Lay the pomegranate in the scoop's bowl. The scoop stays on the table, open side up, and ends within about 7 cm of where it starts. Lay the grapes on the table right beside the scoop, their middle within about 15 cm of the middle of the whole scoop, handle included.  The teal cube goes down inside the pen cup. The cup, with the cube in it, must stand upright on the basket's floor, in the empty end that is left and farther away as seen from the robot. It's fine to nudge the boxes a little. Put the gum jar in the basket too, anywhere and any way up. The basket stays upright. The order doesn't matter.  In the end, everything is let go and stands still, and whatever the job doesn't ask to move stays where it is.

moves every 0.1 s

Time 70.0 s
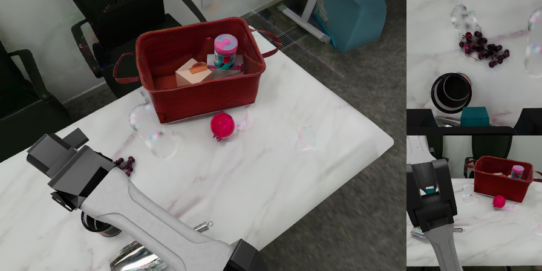C562 R451651287474593526569499572036

R480493491500484500490
R481495490500485500490
R485496490500486499490
R487496491500488499490
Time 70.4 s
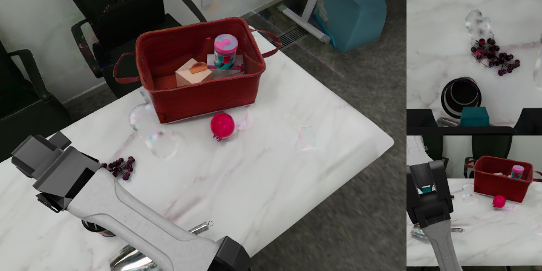C562 R445651287471593523561499579036

R488496491500489500490
R490496491500490500490
R490496492500490500490
R488496493501490500490
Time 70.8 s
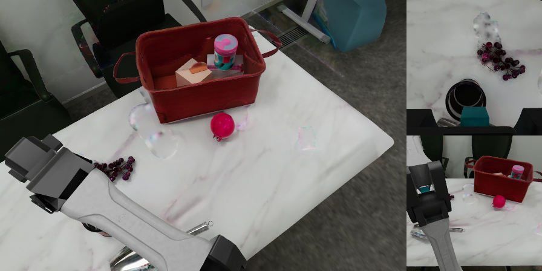C562 R443651286469593521556500583036

R489497493501491500490
R493496492500493499490
R496495493500494499490
R497494494500495500490
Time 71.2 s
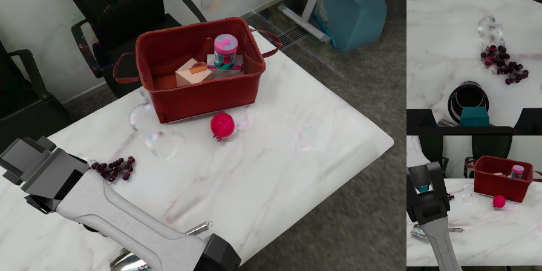C562 R441652286468593520552500585036

R498495493500496500490
R499495493500496499490
R499495494500497500490
R499496496
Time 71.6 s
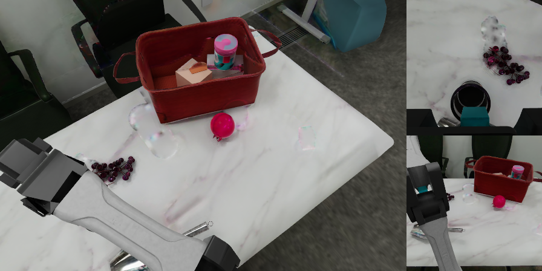C562 R440650284468593519550499587036

hold
hold
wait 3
R494512501
R488525501500499500490
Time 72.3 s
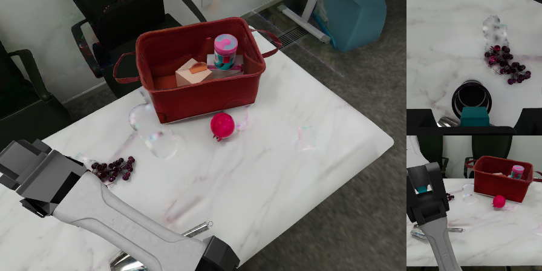C562 R440651284468593518549500587036

R487537501
R486543501
R487542503
R487534506502500505490
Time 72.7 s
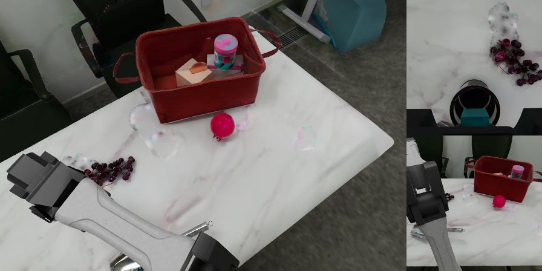C562 R439662283470594516548500588036

R489526506502501505490
R492531504
R494532504
R493526504
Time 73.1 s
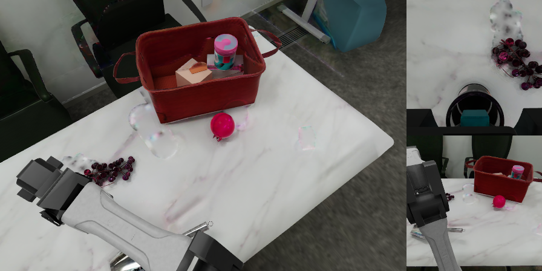C562 R439668283470594516548500588036

R493518504
R493516504
R494515504
R494516504
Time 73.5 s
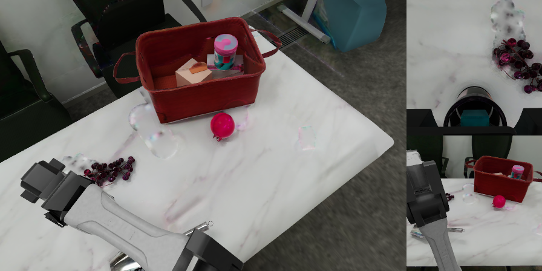C562 R438671283469593517548500588036

R496514503
R496514503
R496515503
R497515502
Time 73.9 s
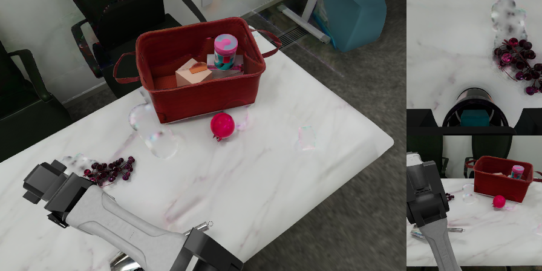C562 R438673283468593517548500588036

R497513502
R497511502
R497509502
R497509502
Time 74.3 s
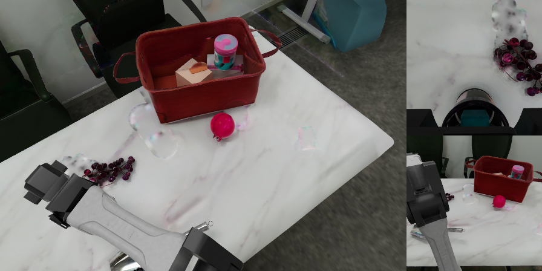C562 R437674284468593517548500588036

R498509502
R498509502
R498507501
R498504502
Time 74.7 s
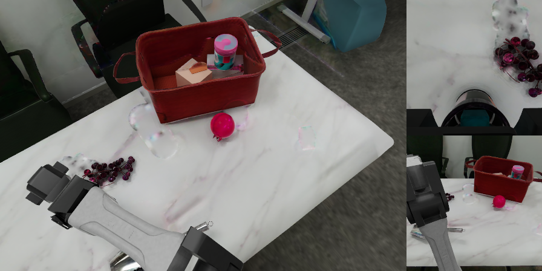C562 R437676284468593517548500588036

R498502502
R500502501
R501502499
R501502499
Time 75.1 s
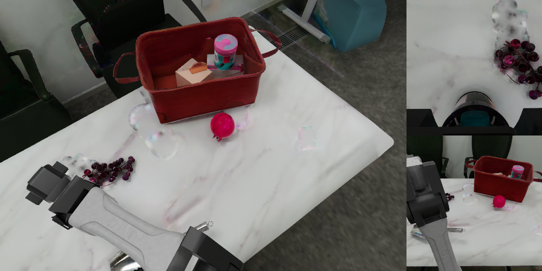C562 R437676284467593518548500588036

hold
hold
hold
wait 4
R501499500500500499514
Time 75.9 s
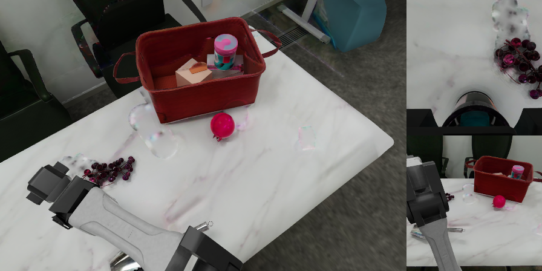C562 R437677284467593518548500588036

R501498500500500499508
R501498500500500499508
R501498500
R501498500
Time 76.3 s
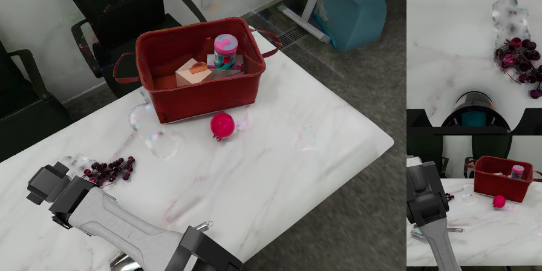C562 R437677284467593517548500588043

R501498500
R501488500
R501479500
R501469500
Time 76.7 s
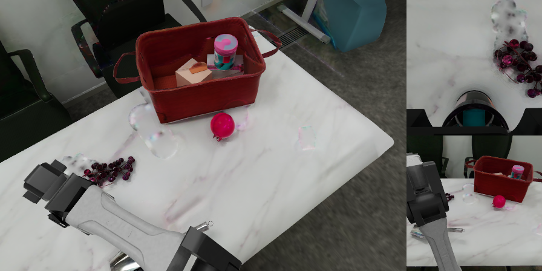C562 R436673284467593518548500588043

R503464499
R507468498501500500500
R510473497501500500500
R513483497502500502500
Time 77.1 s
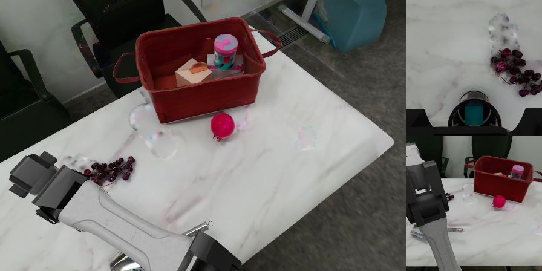C562 R436664284466592518548500588043

R513482499504500506500
R511480501507500510500
R508478504509500514500
R502477510511500518500
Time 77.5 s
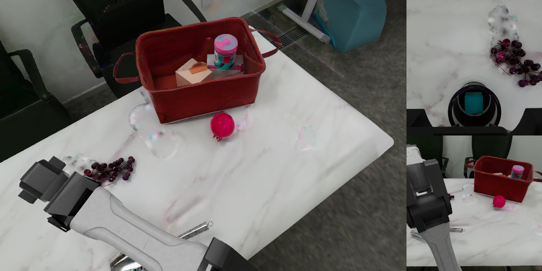C562 R441664282464591519549500587043

R501479514512501519500
R501481515513501520500
R500482515513500520500
R500481514514499521487
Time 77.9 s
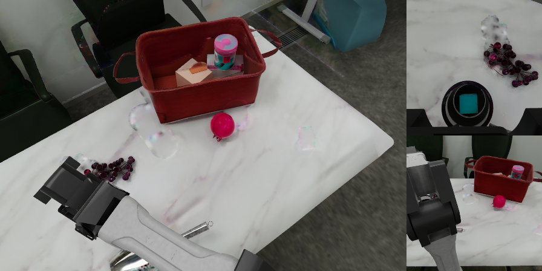C562 R444664283454585526551501586039

R499480515514499522487
R499480515514499522500
R499480515514499521505
R496480513513498517500
